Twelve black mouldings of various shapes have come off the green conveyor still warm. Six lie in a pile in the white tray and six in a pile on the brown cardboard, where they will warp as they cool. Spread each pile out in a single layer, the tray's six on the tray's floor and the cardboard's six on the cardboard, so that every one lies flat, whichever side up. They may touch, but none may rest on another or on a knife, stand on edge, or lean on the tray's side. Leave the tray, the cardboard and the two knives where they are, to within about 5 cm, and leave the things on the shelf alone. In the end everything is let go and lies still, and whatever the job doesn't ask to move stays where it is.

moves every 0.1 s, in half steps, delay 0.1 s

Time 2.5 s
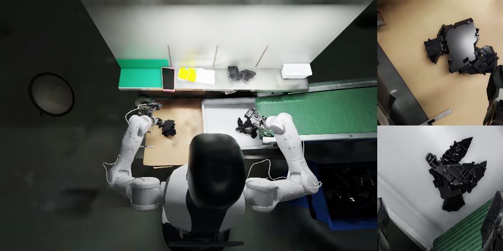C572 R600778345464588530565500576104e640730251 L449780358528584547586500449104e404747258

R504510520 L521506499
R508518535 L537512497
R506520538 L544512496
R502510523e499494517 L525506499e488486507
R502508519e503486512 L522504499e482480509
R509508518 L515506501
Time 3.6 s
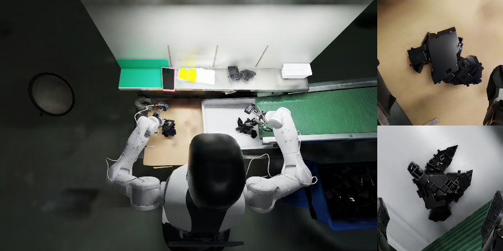C572 R602783356464588531565500576104e636733259 L460784357527584547586500449104e404745261

R507506512 L513504500
R505504509 L511502501
R498502504 L506500501
Le492490503
Le492490503
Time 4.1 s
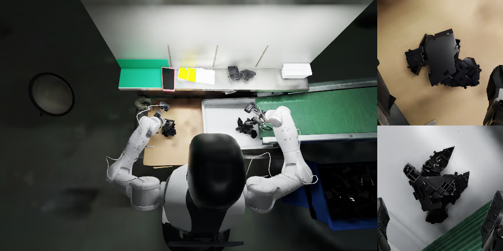C572 R603784357464588531566500576104e636732261 L462784357528584546586500449104e404745262

hold
hold
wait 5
R503516499497486496495 L499518497494496499500
R506532496494470495495 L497538496488492497500
R508538497492466494495 L499548493484492497500
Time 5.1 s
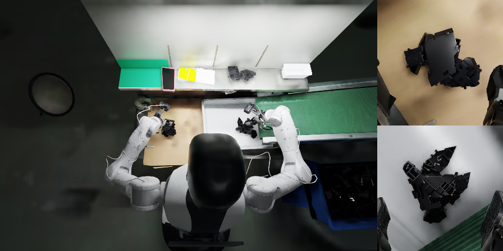C572 R603786357464589526559500581101e636732263 L461786357527585545587499450104e403744263

R509536500492466494500e488490541 L499548493484492497500
R508536502493466492500e513418548 L498546495485492495500
R511534501494466490500 L498548495485492495500e503498512
R527538495493462486500e495294595 L498550495484492497500e504496515
R543546489492456483500e459292615 L495550496484492497500
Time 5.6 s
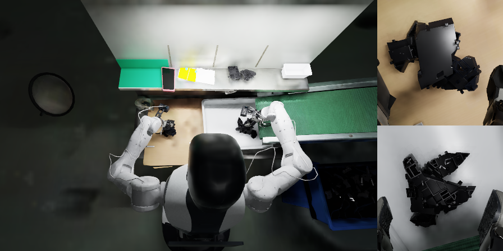C572 R598795358461591511533503594098e633722275 L461800355527590534590488459104e407746265

R568552483491450478500e433310623 L503548499486494496500
R595550481491444472500e417336620 L505546503490496498500
R619554481494442466494e411376609 L510542507
R628552485495440464494e411418595 L512538508
R610556488495454469500e421462573 L512534508
